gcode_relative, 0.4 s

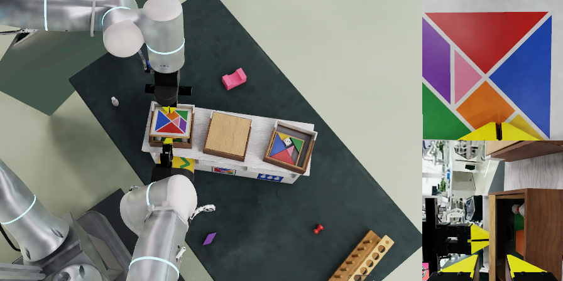R 479 64 238, 60 72 -36, -23 -28 -93, 19. L 554 170 203, -23 -29 -93, -77 64 -1, 0. Camera 362 -313 1533, 17 23 -96, 81 -59 0

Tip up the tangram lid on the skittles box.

T1 G91 G1 X14.9 Y16.6 Z-9.1 A-0.6 B0.5 C-0.1 S18.1
